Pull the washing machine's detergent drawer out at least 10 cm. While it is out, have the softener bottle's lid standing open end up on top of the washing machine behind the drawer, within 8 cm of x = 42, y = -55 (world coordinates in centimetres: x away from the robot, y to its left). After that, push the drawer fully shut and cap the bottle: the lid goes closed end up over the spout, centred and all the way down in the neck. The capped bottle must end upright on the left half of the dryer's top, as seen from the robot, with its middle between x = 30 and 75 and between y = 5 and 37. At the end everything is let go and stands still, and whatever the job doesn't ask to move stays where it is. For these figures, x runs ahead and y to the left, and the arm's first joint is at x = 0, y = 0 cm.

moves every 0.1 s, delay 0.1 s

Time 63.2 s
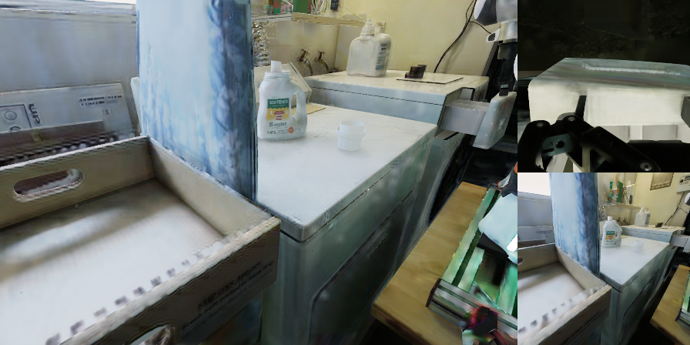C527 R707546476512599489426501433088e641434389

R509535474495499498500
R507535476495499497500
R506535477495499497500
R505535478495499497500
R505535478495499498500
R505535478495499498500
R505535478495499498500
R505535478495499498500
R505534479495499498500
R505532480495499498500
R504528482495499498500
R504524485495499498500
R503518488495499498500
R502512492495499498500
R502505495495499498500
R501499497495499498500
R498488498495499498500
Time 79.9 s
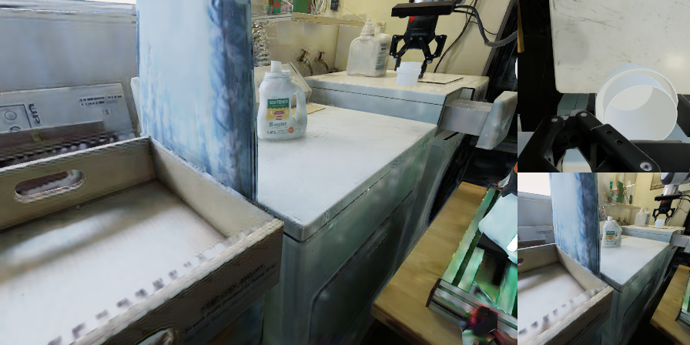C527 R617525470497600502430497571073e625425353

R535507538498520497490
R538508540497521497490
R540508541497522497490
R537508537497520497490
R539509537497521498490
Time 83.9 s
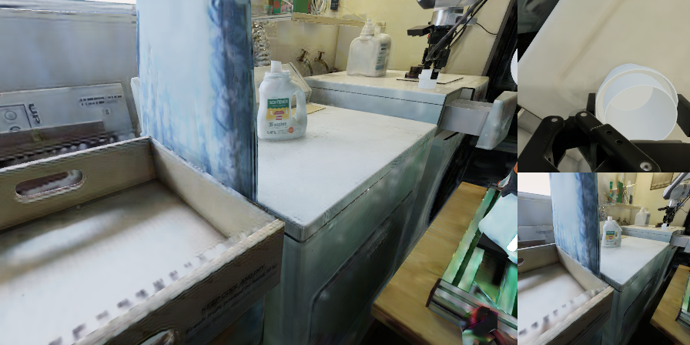C527 R662536516500600501512499599073e639441401

R499503498
R500502499
R500500500
R500500500499500499515
R500500500499500499515
R500500500499500500515
R499499500499500500509
R499495500
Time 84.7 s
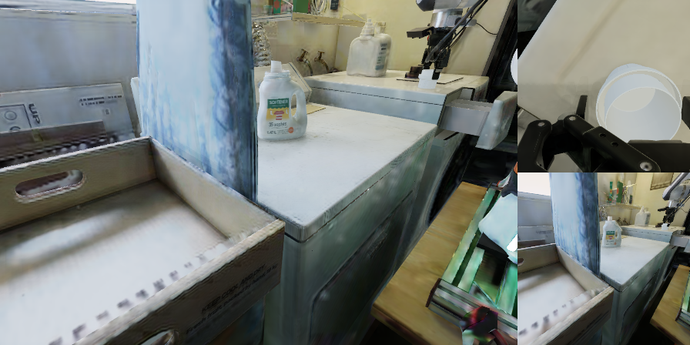C527 R663538516500600500512500599087e639441402

R498493500
R498493499
R498495497
R499497497
R499498496
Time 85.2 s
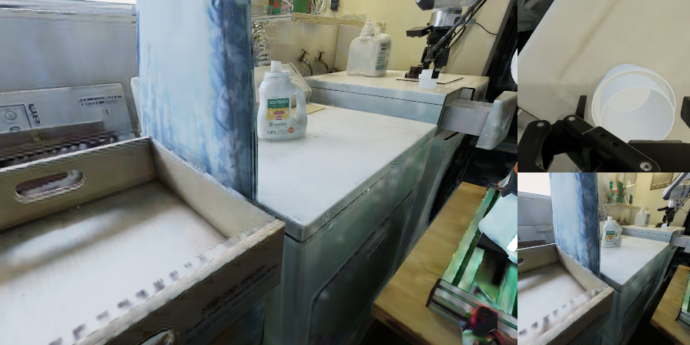C527 R663537517500600500512500599087e639442402

R499499497
R499494497
R499489498
R504480493
R509474488
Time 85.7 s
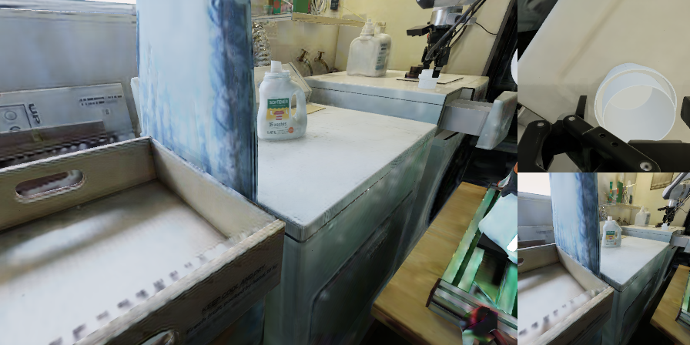C527 R663535516500600499512501599087e639441401

R517474478501501501500
R523476470
R522483469501501501500
R524492464501503502500
R524499461501505503500
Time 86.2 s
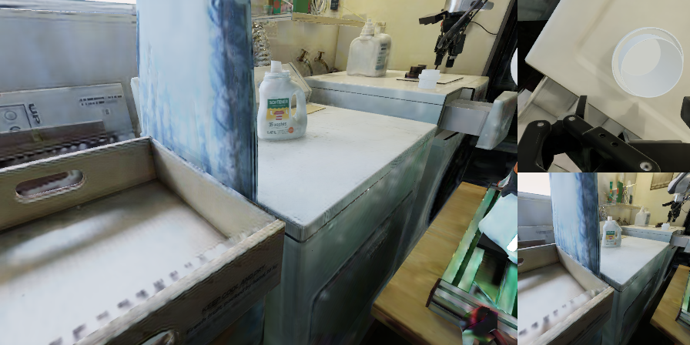C527 R670526510502600499516500599087e639438396

R526503458502506504500
R517504468502504504500
R517506469504506504500
R518508470505509505500
R522510466505512505500
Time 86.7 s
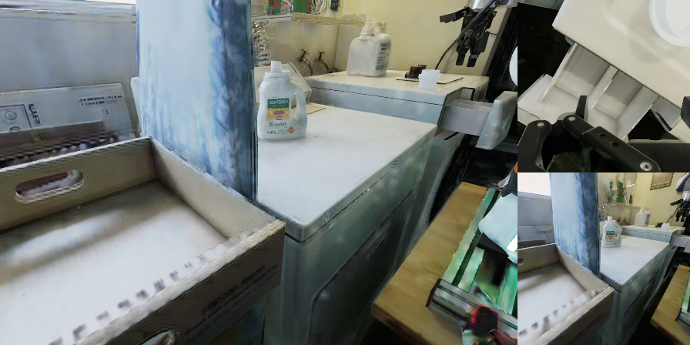C527 R681526498500600498525502597087e640434389

R517508473505510504500
R518508472505511504500
R518508472506513504500
R521510468506515504500
R516508474505512504500
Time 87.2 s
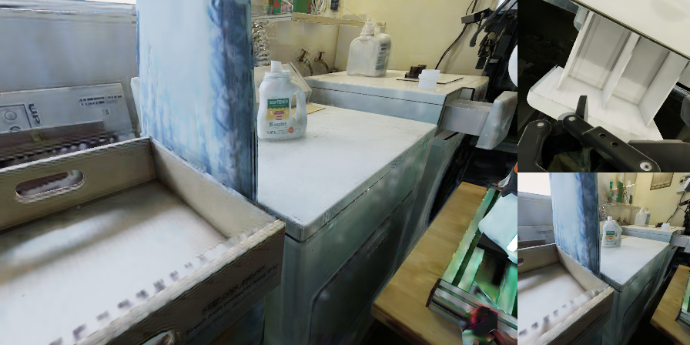C527 R690529487497600500539502592087e641431383

R517508473505513504500
R519508472505514504500
R523509469506516503500
R517507475505512503500
R518508474506513503500
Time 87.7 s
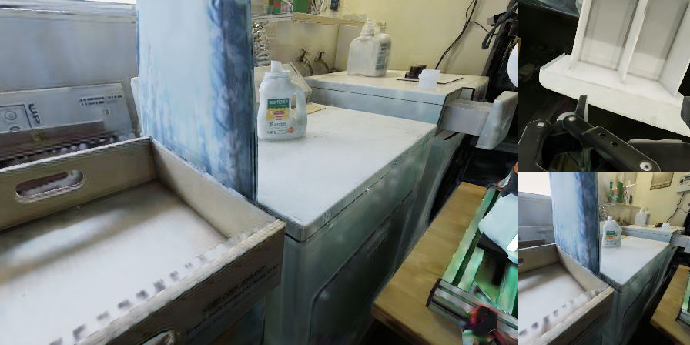C527 R700532476494600502553502585087e642430378

R519508474506514503500
R522510471506516503500
R524517469507516505500
R523523470509517506500
R516520479508513504500
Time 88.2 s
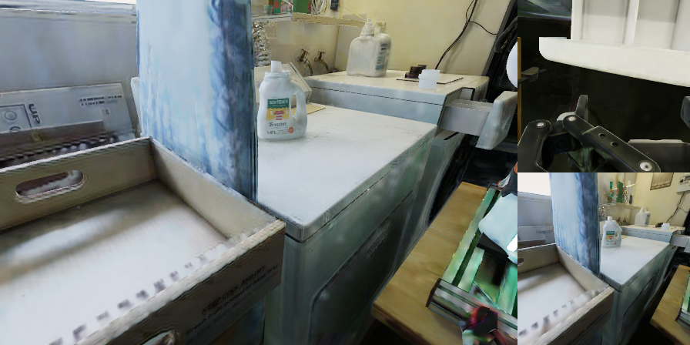C527 R710536465490599506568502574087e644429374

R510527487509510505500
R504533494511508506500
R498537503514507508500
R497540507515507508500
R492533516517507509500
